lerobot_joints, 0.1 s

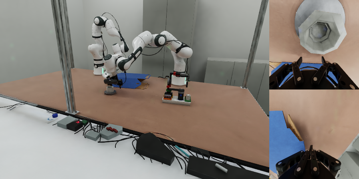R joints 76 2 16 -157 71 177 102, 51 -96 77, -7 33 -94, -98 -18 1, 0. L joints -42 56 1 -71 -22 107 -45, 451 25 21, -45 -9 -89, 25 -97 -3, 80. Camera 1665 804 487, -85 -41 -32, -43 90 0
{"right_j1.pos": 76.1, "right_j2.pos": 1.7, "right_j3.pos": 15.8, "right_j4.pos": -157.0, "right_j5.pos": 70.7, "right_j6.pos": 177.2, "right_j7.pos": 101.8, "right_grip.pos": 1, "left_j1.pos": -42.2, "left_j2.pos": 55.5, "left_j3.pos": 0.9, "left_j4.pos": -70.7, "left_j5.pos": -22.2, "left_j6.pos": 106.7, "left_j7.pos": -45.3, "left_grip.pos": 90}

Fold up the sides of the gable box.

{"right_j1.pos": 76.1, "right_j2.pos": 2.9, "right_j3.pos": 16.3, "right_j4.pos": -155.8, "right_j5.pos": 74.8, "right_j6.pos": 178.1, "right_j7.pos": 97.5, "right_grip.pos": 0, "left_j1.pos": -42.1, "left_j2.pos": 54.4, "left_j3.pos": 0.2, "left_j4.pos": -74.3, "left_j5.pos": -23.1, "left_j6.pos": 109.8, "left_j7.pos": -43.4, "left_grip.pos": 90}
